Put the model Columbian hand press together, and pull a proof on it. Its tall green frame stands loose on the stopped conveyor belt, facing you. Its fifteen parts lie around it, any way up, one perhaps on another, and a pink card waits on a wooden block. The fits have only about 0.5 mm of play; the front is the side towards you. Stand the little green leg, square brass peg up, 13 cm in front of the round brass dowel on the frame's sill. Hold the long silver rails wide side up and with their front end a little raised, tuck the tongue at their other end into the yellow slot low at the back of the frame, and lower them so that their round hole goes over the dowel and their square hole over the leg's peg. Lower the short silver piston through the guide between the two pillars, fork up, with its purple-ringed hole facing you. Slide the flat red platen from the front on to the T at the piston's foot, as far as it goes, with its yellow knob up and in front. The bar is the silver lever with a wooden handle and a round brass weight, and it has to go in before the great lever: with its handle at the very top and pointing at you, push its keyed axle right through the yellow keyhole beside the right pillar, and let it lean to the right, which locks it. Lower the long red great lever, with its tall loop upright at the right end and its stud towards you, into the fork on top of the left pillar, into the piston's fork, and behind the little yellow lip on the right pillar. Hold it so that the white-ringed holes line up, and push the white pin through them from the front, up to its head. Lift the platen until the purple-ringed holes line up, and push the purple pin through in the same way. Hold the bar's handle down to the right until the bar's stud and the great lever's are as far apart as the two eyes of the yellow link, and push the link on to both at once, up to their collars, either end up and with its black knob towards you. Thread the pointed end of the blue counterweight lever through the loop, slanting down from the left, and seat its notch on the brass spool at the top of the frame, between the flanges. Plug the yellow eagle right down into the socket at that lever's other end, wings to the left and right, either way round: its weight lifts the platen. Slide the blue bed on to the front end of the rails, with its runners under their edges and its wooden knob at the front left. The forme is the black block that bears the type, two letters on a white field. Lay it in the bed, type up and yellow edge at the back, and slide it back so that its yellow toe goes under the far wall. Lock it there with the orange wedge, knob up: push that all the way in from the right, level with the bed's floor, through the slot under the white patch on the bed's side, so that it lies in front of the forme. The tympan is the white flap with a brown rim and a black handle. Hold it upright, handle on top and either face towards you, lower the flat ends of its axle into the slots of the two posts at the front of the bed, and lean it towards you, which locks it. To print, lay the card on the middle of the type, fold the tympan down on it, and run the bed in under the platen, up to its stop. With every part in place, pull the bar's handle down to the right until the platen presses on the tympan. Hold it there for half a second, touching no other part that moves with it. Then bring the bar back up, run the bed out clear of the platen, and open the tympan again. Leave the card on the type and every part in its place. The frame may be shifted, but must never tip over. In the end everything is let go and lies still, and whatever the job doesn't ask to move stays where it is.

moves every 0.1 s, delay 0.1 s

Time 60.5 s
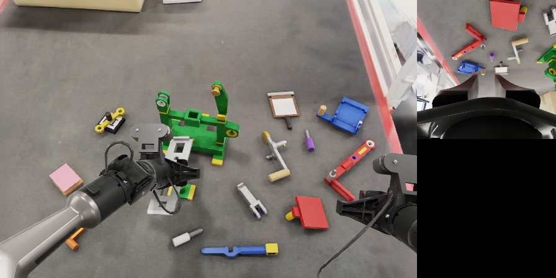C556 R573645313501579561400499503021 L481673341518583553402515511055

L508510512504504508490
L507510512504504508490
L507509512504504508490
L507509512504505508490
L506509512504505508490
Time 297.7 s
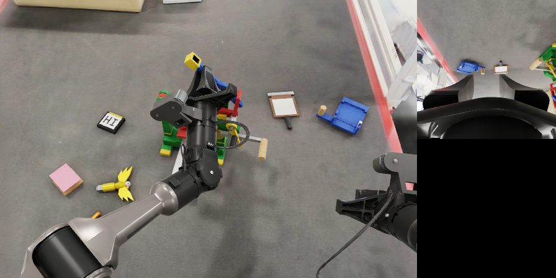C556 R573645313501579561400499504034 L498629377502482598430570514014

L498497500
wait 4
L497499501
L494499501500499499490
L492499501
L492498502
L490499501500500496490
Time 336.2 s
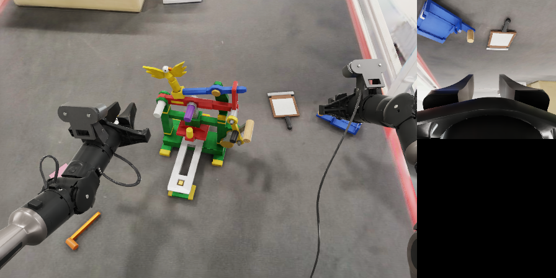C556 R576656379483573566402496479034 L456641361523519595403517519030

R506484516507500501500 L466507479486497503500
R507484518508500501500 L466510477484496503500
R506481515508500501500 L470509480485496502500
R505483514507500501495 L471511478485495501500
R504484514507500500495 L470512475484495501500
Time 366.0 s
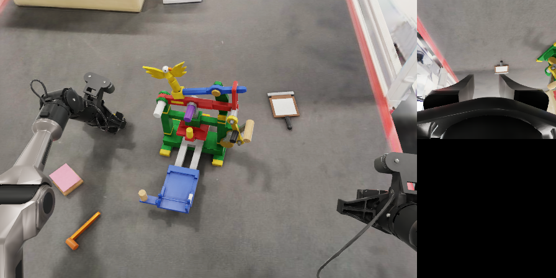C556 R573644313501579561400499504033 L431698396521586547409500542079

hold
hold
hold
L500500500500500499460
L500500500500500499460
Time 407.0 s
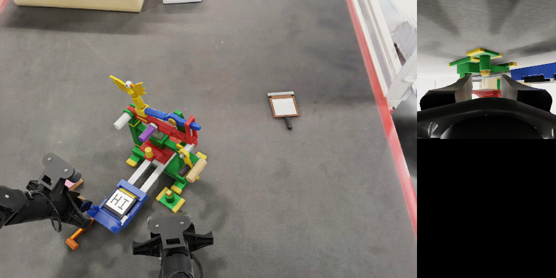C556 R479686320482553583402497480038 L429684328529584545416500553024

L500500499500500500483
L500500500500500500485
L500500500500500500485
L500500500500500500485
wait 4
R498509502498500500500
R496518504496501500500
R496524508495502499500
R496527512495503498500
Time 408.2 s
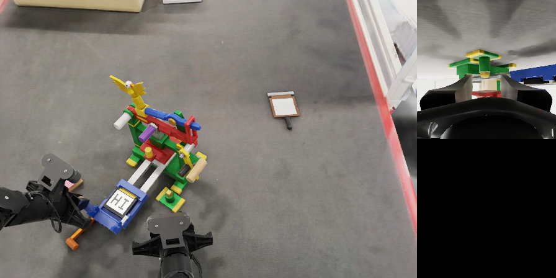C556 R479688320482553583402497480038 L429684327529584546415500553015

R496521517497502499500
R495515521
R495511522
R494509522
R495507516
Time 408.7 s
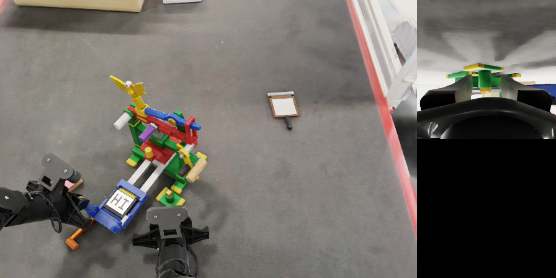C556 R477694326485556582401497483038 L429684327529584546415500553015

R496506514
R496505512
R496505512
R497504510
R498502509
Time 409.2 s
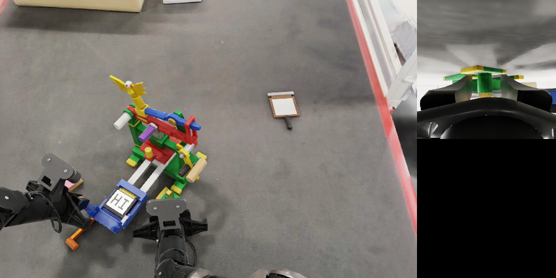C556 R477696331485556582401497483038 L429684327529584546415500553015

R499500509501499499500
R500498511
R500498510501500499500
R500499508
R499500506
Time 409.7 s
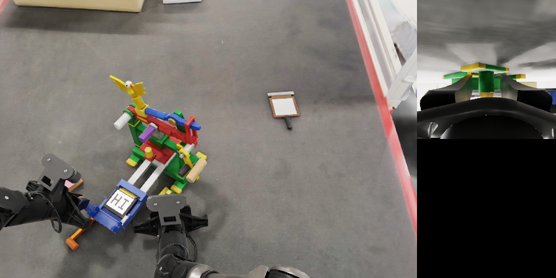C556 R477695333485555582401498483038 L429684327529584546415500553015

R500501505
R500501504
R500501504
R500501503
R500501502
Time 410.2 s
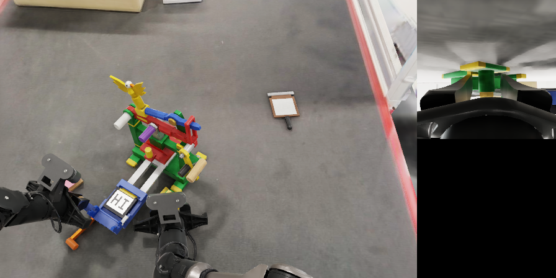C556 R477695334485555582401499483038 L429684327529584546415500553015

hold
hold
hold
R499500499500500500462
R499500499500500500462
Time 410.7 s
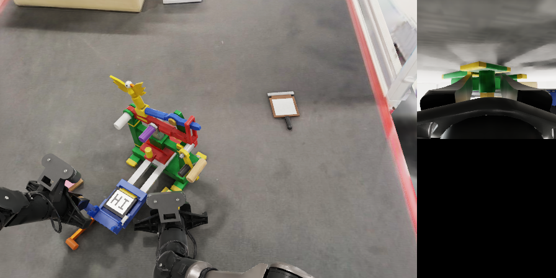C556 R477695335485555582401499483030 L429684327529584546415500553015

R500500500500500500478
R500500500500500500480
R500500499500500500480
R500500500500500500480
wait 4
R501493497502501501490
R502486494503501501490
R503486487503501501490
R505486481
R507485476
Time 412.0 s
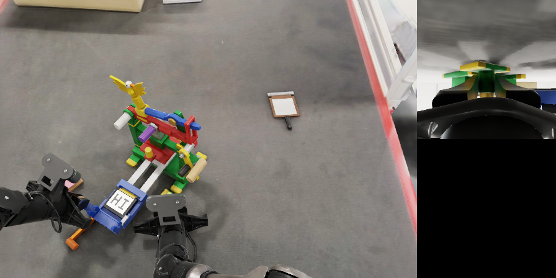C556 R477695332485555582402500483022 L429684327529584546415500553015

R508486473
R509480484504497502490
R509474497506494503490
R510467510509490504490
R510464516510486505490
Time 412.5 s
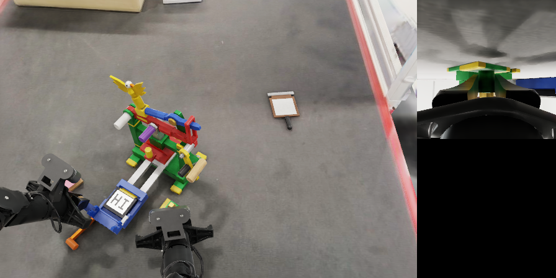C556 R480690325481552583402500478022 L429684327529584546415500553015

R512467514509484504490
R513470510508484503490
R514477503506484502490
R515482498504484501490
R519491495502485499490
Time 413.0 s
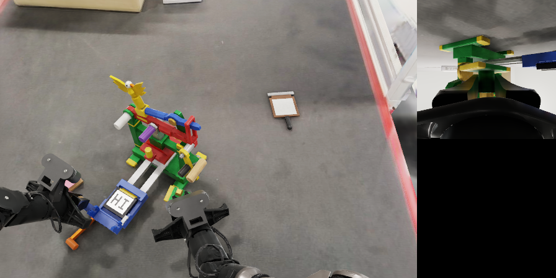C556 R485680329461546580410500456022 L429684327529584546415500553015

R522498493501486498490
R523509493500488498490
R521515495499491498490
R517515496499493500490
R511507500500497502490
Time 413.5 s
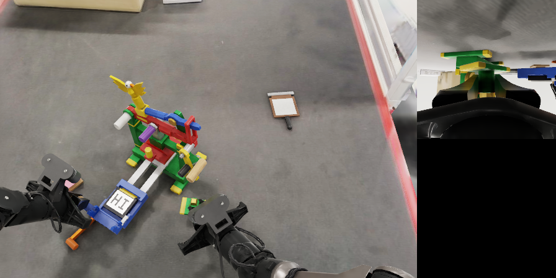C556 R493685324449552569421504438022 L429684327529584546415500553015

R508504501499499503490
R507504502499500504490
R508505502499500504490
R508505502499500504490
R506505502499501504490
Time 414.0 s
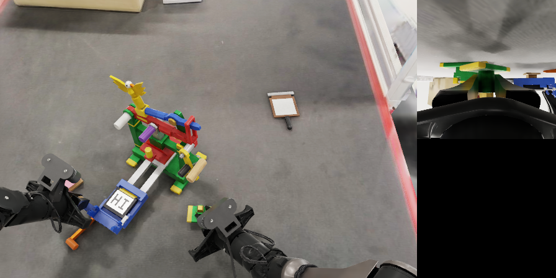C556 R497689322445555563426503433022 L429684327529584546415500553015

R506505502499501504490
R506505502499501504490
R506505503499501504490
R504503504499502504490
R503501504500503504490
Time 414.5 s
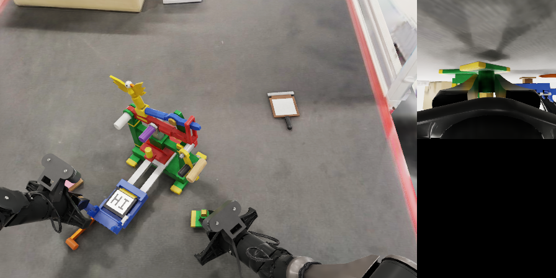C556 R499692321443557559428501430022 L429684327529584546415500553015

R502499505500504504490
R502498505501504504490
R502498505501504504490
R502498505501504504490
R502499505500503503490
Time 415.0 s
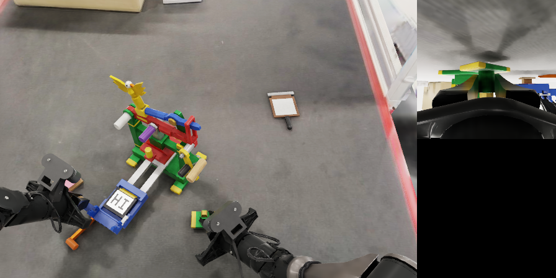C556 R499692321443556560428501431022 L429684328529584546415500553015

R501499503500502502490
R501499502
hold
hold
hold
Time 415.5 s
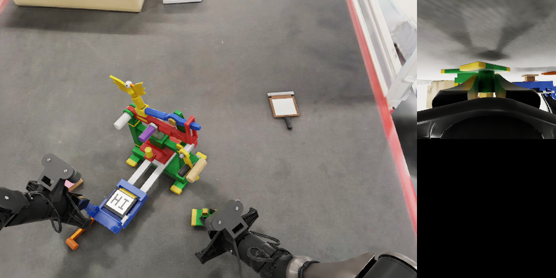C556 R499692322443555561427499432022 L429684328529584546415500553015

hold
L502500501500499500490
L503499502501498501490
L507498503501496501490
L511498503501494501490
L515498503501492501490
L518497504502491501490
L520496504502490500490
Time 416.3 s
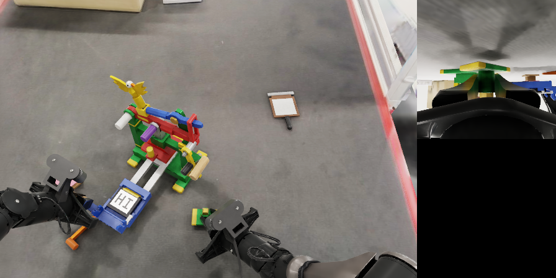C556 R499692322443555561427499432022 L432684327524585548412498548016

L522495505503490500490
L523492508504490499490
L523488510505490498490
L521492506504491498490
L520495501504491498490
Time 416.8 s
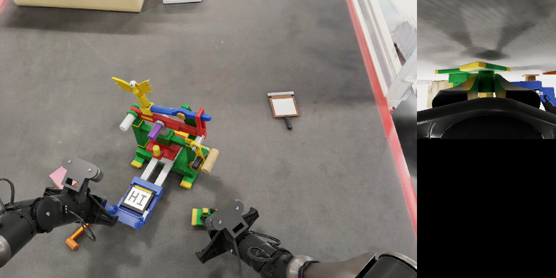C556 R499692322443555561427499432022 L440683326518585549407497537016

L520495499504491498490
L520496498503492498490
L519497496503492498490
L519498495502492498490
L520498496501491499490
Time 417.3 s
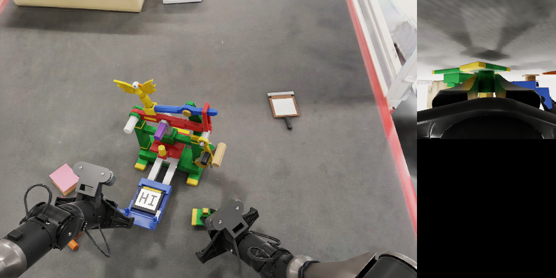C556 R499692322443555561427499432022 L446683323512585551403497526016

L521499497501491499490
L515498500502493499490
L513499501501494499490
L512500500501494499490
L511501500500493499490
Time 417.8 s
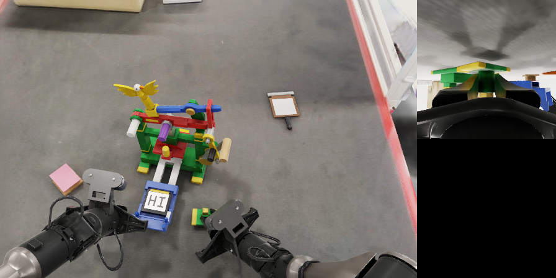C556 R499692322443555561427499432022 L452683320506586551401498516016

L509500500501494499490
L508500499501495499490
L507500498501495499490
L506500498501495499490
L505499499501496499490
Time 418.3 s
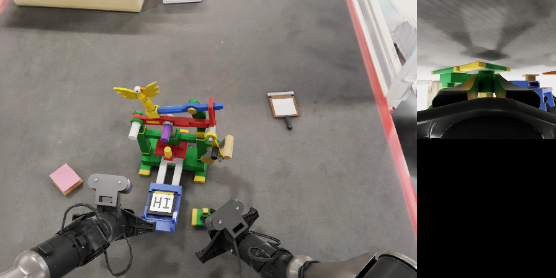C556 R499692322443555561427499432022 L455684318504586551400499509016

L502499501501497500490
L501499502
L500499503
L499498503
L499498503
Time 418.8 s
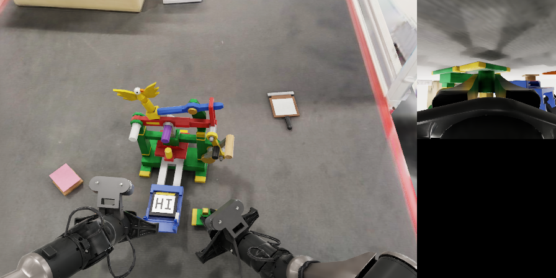C556 R499692322443555561427499432022 L456684317504586551400500507015

L499498503
L499499503
L499499503
L499499503
L499499503
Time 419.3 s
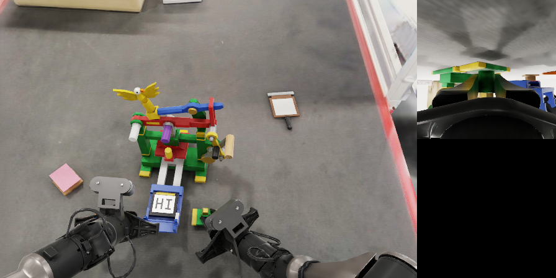C556 R499692322443555561427499432022 L456684317503586552400499507015

L500499503
L500499502
L500499502
L500499502
L500499502
L500498505501500498490
L499497508501499497490
L501495516501500496490
L503493523502500496490
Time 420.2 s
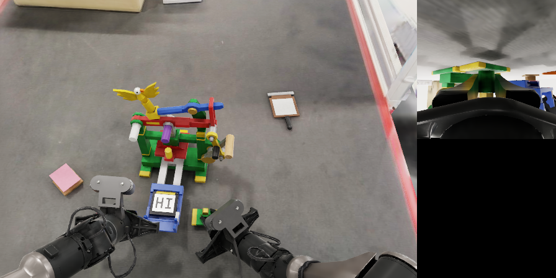C556 R499692322443555561427499432022 L456684318503586551400499507016

L504492526503500496490
L504491526503501497490
L503490525503501497490
L501490524502500498490
L502489523502500498490
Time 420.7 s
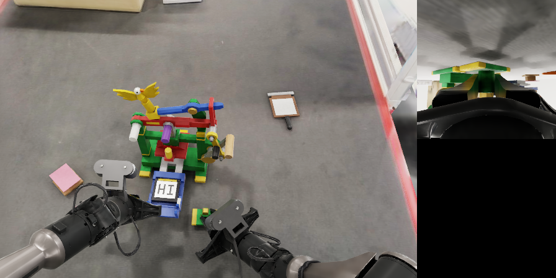C556 R499692322443555561427499432022 L457684326503586551400500506016

L502488521502501497490
L501488515502501497490
L501486512502501497490
L502484511501501498490
L502483512
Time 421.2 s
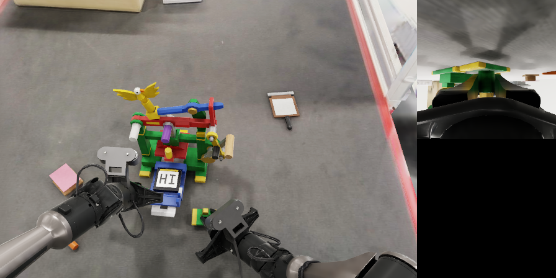C556 R499692322443555561427499432022 L457683332504587549400501506016

L501483512500501498490
L501484511500501498490
L500486512499500498490
L501488510499501499490
L501490509498502501490
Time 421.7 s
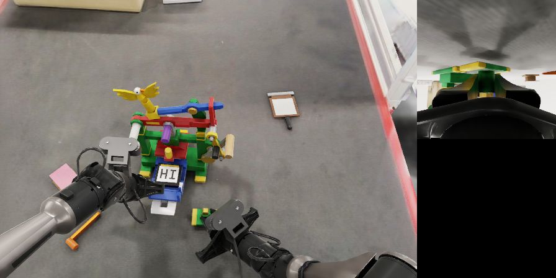C556 R499692322443555561427499432022 L458681336502590544400500505016

L501491505
L501492503
L501493502502502499490
L501494502502502498490
L501494502502502498490
